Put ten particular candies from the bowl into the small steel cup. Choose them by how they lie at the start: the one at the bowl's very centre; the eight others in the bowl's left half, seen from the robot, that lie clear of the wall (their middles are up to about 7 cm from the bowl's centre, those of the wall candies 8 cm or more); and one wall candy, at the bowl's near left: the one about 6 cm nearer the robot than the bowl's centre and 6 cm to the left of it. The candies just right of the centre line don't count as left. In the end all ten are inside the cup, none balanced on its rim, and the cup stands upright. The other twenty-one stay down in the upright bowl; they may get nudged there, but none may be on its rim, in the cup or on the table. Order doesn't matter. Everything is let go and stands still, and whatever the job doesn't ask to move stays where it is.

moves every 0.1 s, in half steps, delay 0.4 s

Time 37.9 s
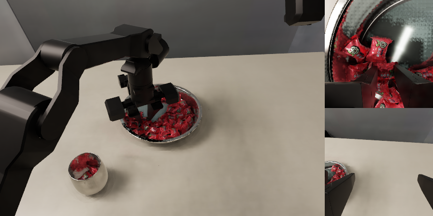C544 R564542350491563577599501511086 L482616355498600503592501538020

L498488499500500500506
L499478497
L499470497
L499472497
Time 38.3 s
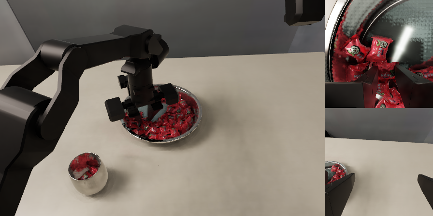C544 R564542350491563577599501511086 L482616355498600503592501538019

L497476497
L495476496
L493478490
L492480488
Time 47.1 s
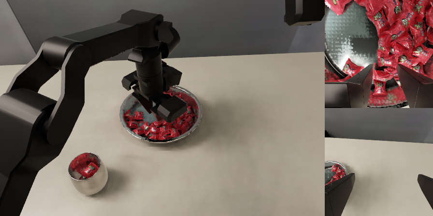C544 R564542350491563577599501511086 L490609353503600502567499426033

L498518504
L500508500499500502495
L503502499500500500495
L500500500500500500492
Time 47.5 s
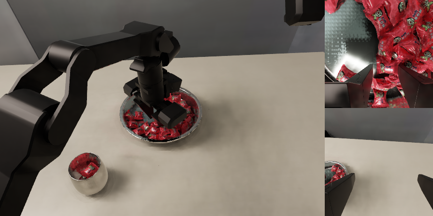C544 R564542350491563577599501511086 L490614353503600502567499426033

L500502500500500500492
L500500500500500500492
L500500500500500500492
L500500500500500500495
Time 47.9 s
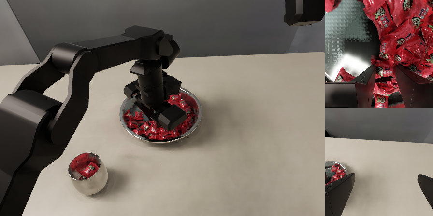C544 R564542350491563577599501511086 L490616354503600502567499426025

L500500500500500500492
L500500500500500500495
L501500498500500500495
L500488500500500500506
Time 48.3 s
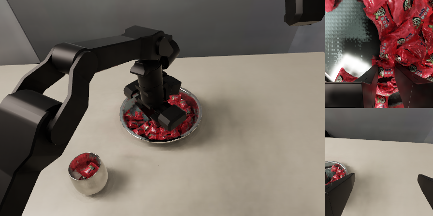C544 R564542350491563577599501511086 L490616354503600502567499426020

L499476497
L502470496
L500474496
L500478496
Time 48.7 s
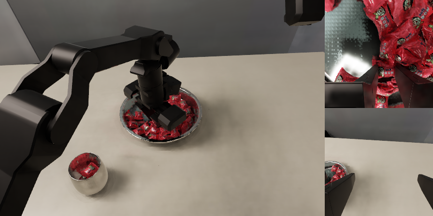C544 R564542350491563577599501511086 L490616354503600502567499426019

L501476494
L496480489
L492482488
L493490492
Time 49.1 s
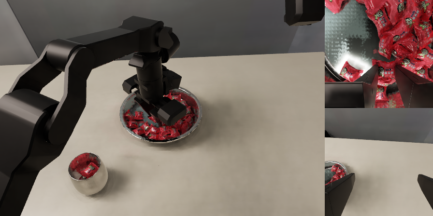C544 R564542350491563577599501511086 L490611353503600502567499426019

L496496498
hold
hold
hold
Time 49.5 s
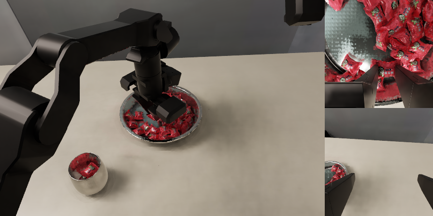C544 R564542350491563577599501511086 L489607351503600502567499426019

L496496498
L485488489499508502500
L471478478499516502500
L456468467501524503500
L443464456501530503500
L435464444500534504500
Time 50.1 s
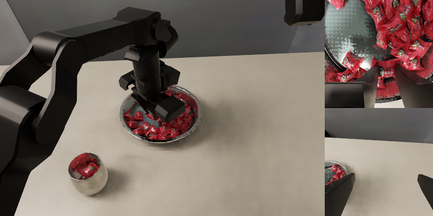C544 R564542350491563577599501511086 L488606351503600502567499426019

L429466433500536504500
L427470423500540504500
L425478418498540504500
L430486413498538505500
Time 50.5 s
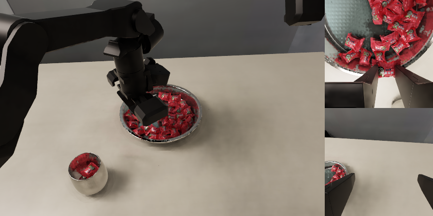C544 R564542350491563577599501511086 L479599343502600501553500415019

L438496415498536505500
L447502423498532504500
L458506433499528502500
L468506450499520502500
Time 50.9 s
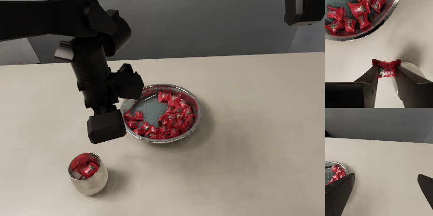C544 R564542350491563577599501511086 L465592328501600500528500404019

L481504469500512500500
L492502488
hold
hold
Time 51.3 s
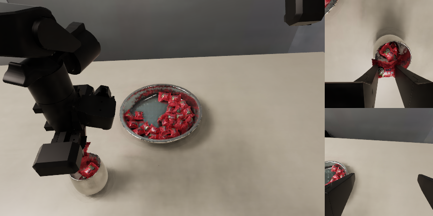C544 R564542350491563577599501511086 L455592313500600499508499400019

hold
hold
L500512500
L502524501
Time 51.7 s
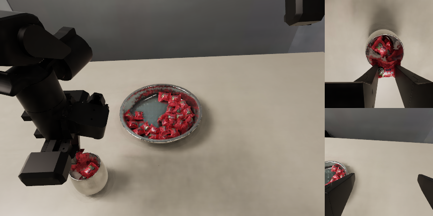C544 R564542350491563577599501511086 L453592311500600499504499400019

L502532501
L503532499
L500530500
L500526500
L500522500
L501512498499500502514
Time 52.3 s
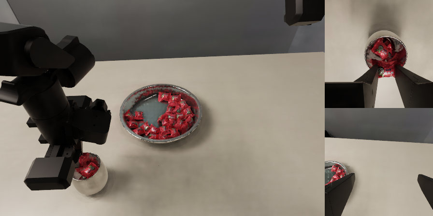C544 R564542350491563577599501511086 L453597311500600500504500400019

L501504498499500502508
hold
L499500502500500500495
L499500502500500500505
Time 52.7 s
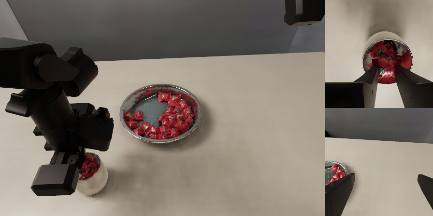C544 R564542350491563577599501511086 L453601311500600500504500400021

hold
hold
hold
hold
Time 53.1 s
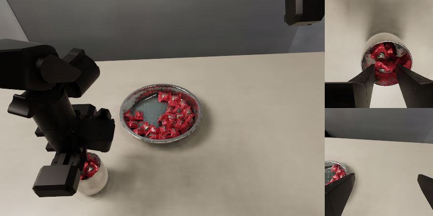C544 R564542350491563577599501511086 L454601310500600499504499400027

L499490497
L501476498
L500470500
L500468500
L500472500
L502476505501500498508
